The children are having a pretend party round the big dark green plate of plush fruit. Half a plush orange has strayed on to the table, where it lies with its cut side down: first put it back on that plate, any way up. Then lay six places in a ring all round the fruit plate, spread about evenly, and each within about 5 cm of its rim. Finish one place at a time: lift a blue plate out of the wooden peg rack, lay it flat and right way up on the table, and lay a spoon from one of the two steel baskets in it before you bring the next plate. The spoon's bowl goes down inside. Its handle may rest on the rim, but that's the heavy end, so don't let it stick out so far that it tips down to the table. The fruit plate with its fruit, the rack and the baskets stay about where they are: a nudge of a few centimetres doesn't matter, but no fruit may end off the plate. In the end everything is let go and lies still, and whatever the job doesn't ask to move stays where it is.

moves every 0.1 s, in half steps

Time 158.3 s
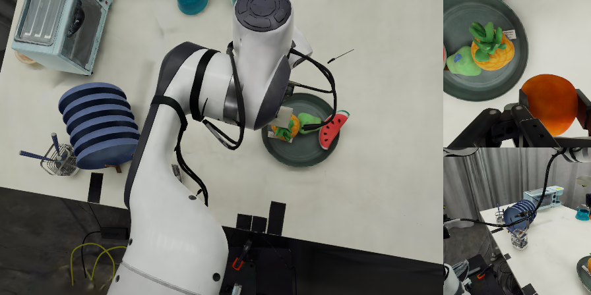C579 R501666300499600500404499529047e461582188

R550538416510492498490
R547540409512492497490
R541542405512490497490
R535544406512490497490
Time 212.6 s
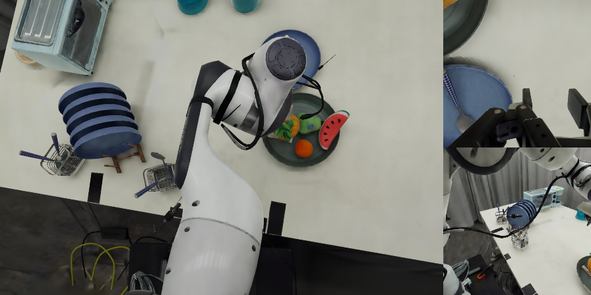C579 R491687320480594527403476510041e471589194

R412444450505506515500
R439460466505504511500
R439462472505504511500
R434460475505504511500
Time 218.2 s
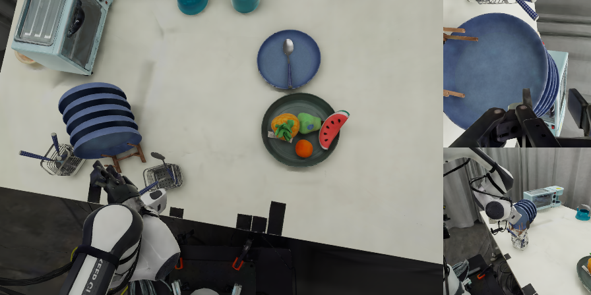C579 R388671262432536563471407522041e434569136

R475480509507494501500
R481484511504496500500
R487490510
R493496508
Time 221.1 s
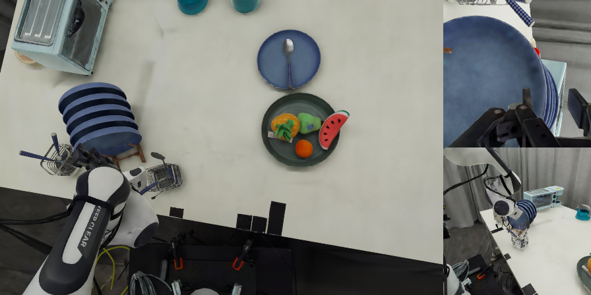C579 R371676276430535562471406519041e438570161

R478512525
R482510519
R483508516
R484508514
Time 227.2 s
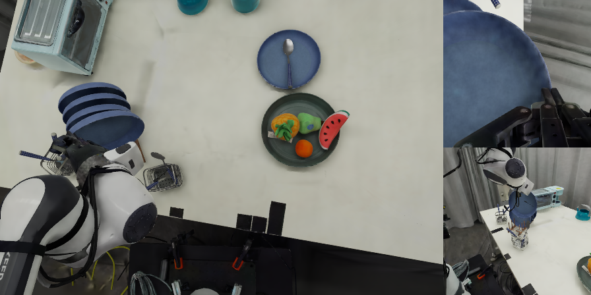C579 R385644280426543552454412509004e436568139

R571474532504484485496
R569476531503480483496
R576476534504478480496
R562478536505482487496
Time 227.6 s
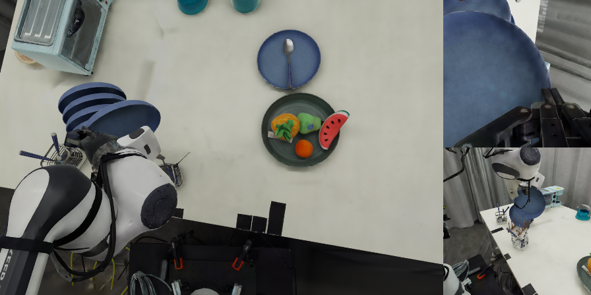C579 R397641281427551546444417503004e437568141

R566482540505482487496
R569488541504478485496
R580488546504476480496
R563488544505480487496
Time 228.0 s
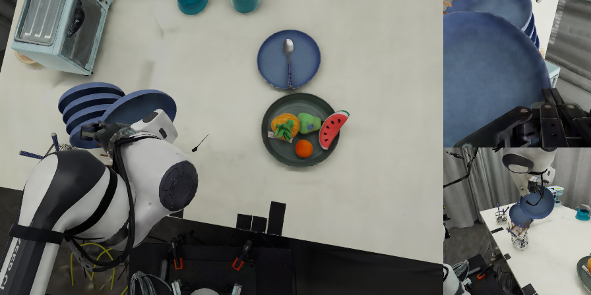C579 R408640284429558539436423497004e439568145

R567490547505478487496
R571492547506476484496
R583494548507472482496
R567492547507476486496
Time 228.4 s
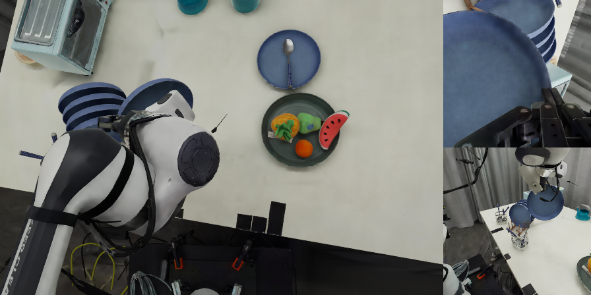C579 R420640286431565533429430491004e443568151

R571496547510474487496
R574500548509472485496
R584502550509470481496
R570500548509474485496
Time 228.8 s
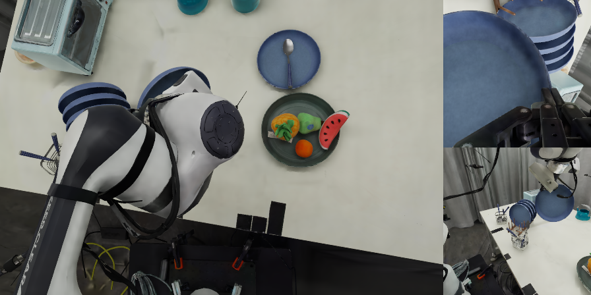C579 R431640289435571527424437483004e447569157

R572502549509474485496
R574506548509472485496
R586510549510468483496
R569506546508474488496
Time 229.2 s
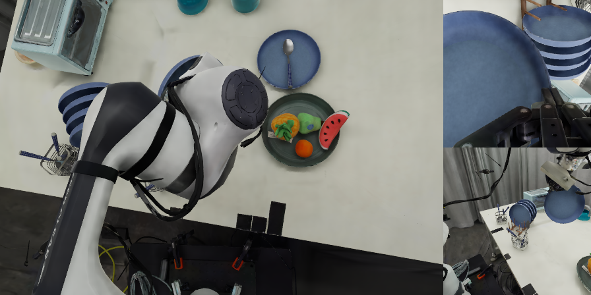C579 R443641292440577522420445475004e451570163

R572510549507472486496
R576514547508470483496
R586516549509468481496
R569514546508474488496
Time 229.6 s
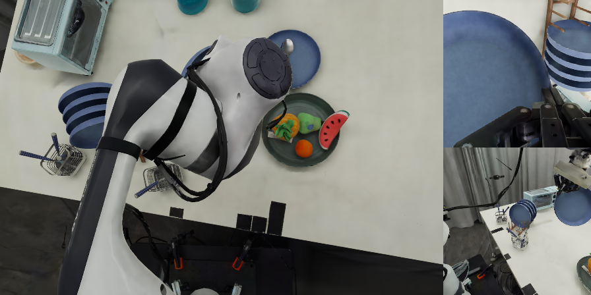C579 R455643295446583516418454466004e456572170

R571518547508472488496
R576522547507470486496
R584526550507468482496
R567520547507474486496
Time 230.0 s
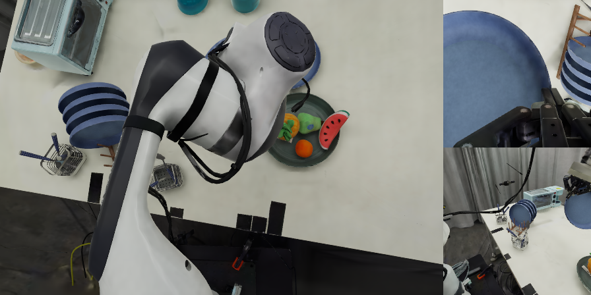C579 R466647297453587512418461458004e460575176

R570524548507472486496
R573528546509470485496
R582534547508468483496
R565528543508474488496
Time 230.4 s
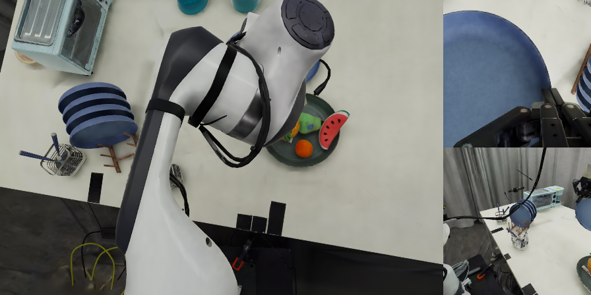C579 R478650300460591509419470449004e464579181

R568532544507472486496
R572536544506470484496
R580538546507468482496
R565532543505472487496
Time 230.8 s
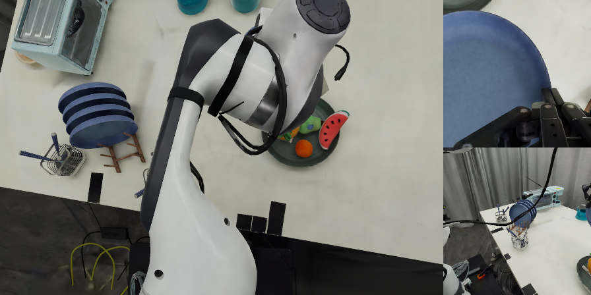C579 R489655302468594507422478442004e467582186

R567536542505472487496
R572538542506470484496
R581542543507468482496
R564536539507472486496
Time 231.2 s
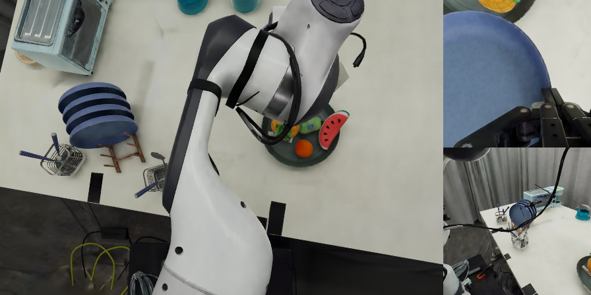C579 R500659304476597504426484434004e470586190

R567538542506472484496
R572542542508470483496
R581546545508468479496
R566540545508472483496
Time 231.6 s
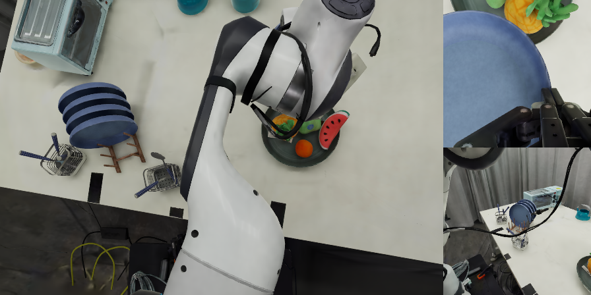C579 R511664305484599503432491427004e473590194

R570542543508472483496
R574544543509470481496
R583548544510468478496
R566542540508472483496
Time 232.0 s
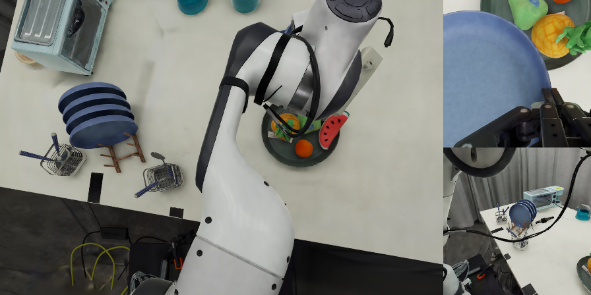C579 R522669306493600503439498421004e475593196

R567544538507470482496
R574546537508468479496
R583550538507466477496
R566544534507470482496
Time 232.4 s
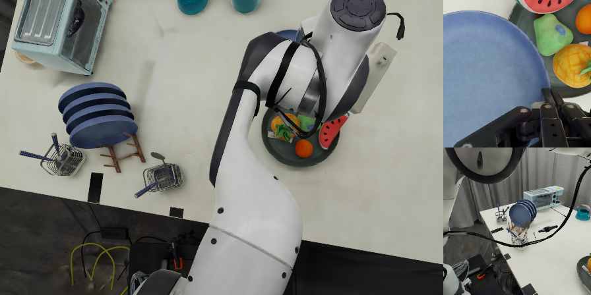C579 R534674307502600504447505415004e477595198

R567546532507470482496
R573548531506468480496
R580552528505466478496
R564546526505470482496
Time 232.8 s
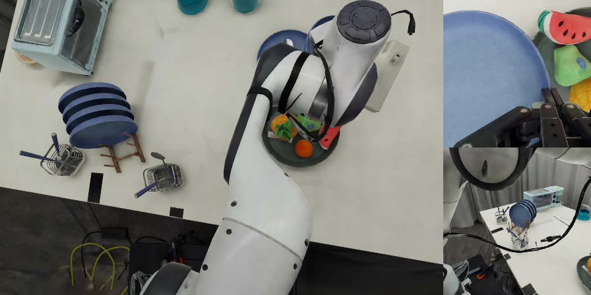C579 R545679307511599507457511410004e479598199

R565550523504470480496
R569550522505468478496
R574554519505466476496
R558548516504470480496
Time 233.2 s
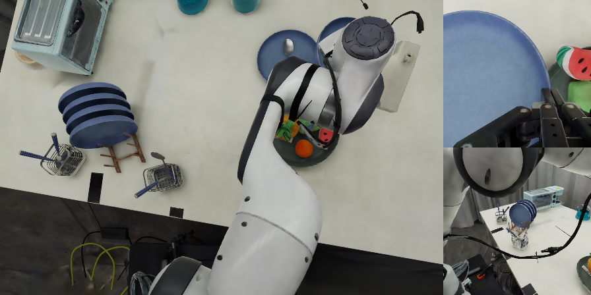C579 R557684307521597510468516407004e482600199

R559550513504470480496
R565552513504468479496
R573554511505466476496
R558548511503470481496
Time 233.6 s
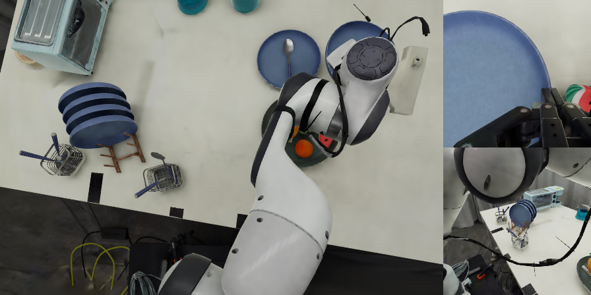C579 R568690306529595514480520404004e485602199

R560550511502470479496
R564550511503468477496
R570554510504466474496
R555548510502472479496
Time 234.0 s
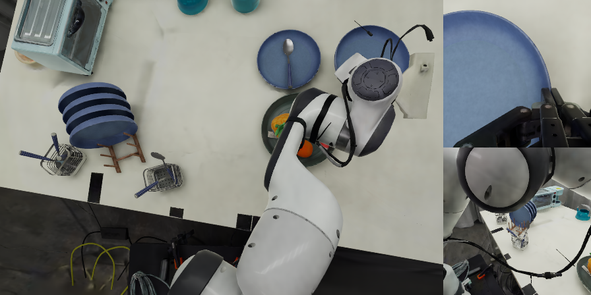C579 R578695305536591519492523403004e488605199

R554556509502472479496
R557560510502470479496
R561566510503468477496
R552584508502472479496
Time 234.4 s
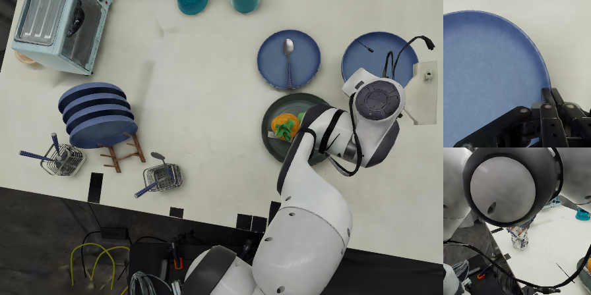C579 R588702303542587524504524403004e492610200

R538594507501476482496
R521584513501480487496
R506578517500484491496
R496568520501486493496
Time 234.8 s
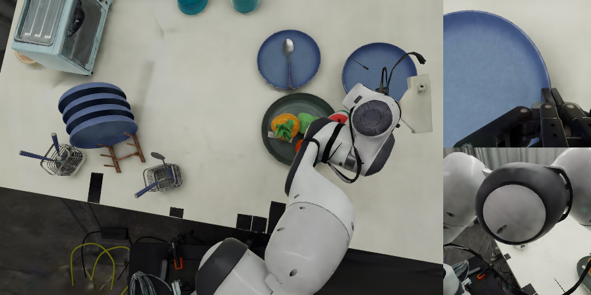C579 R592714301545586526510525404004e495616201

R494558520501488493496
R494548520501488493496
R494542520499490494496
R494538520499490494496
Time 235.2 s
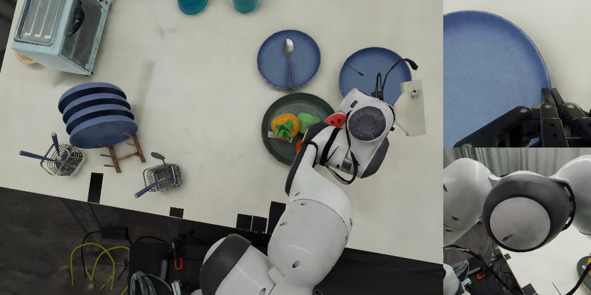C579 R592720301545585527511525404004e496619202

R494534520499490494496
R495532522499490494496
R495532522499492494496
R495532522499492494496
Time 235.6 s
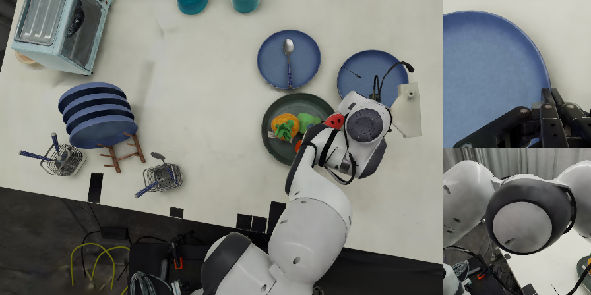C579 R591723300544586527511524404004e496620203

R495530522501492493496
R495524524501492493496
R495518524501492493496
R495514524501492493496
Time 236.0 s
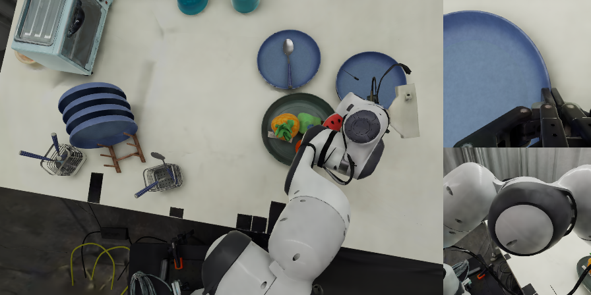C579 R591725300544585527512524404004e496621203

R495512524501492493496
R495512524501494493496
R497512523499494494496
R496512521500494496496e501518508
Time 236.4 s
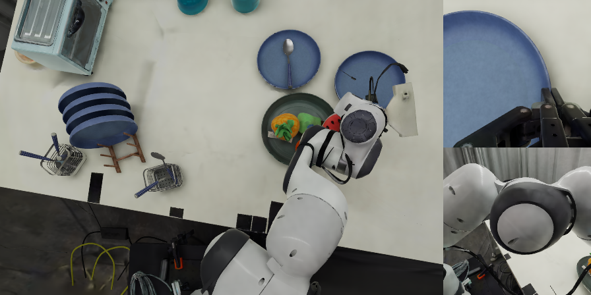C579 R591726302546585528514524404004e495622204

R498508516e503516503
R504504509
R506500504
R504498500
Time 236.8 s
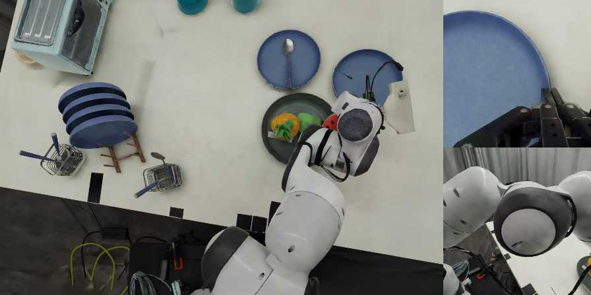C579 R590727303546584529516524404004e495624205

R504498498
hold
hold
hold
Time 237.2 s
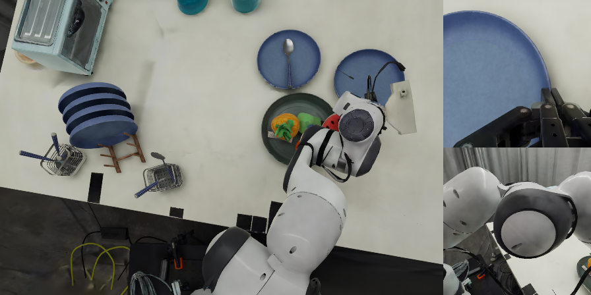C579 R591726303547584529516524404004e496624204

R496500500
R496500500
hold
hold
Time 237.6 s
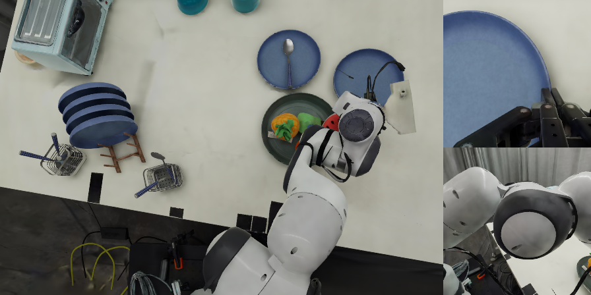C579 R591726304546584529516525404004e496624204

hold
hold
R498500496498500501519
R499500498498500501519
R499500498498500501517
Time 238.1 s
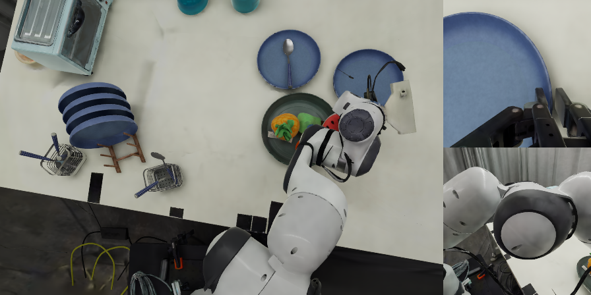C579 R591726304546584529516525404020e496624204

R498500496498500501507
R498502496
R498502496
hold
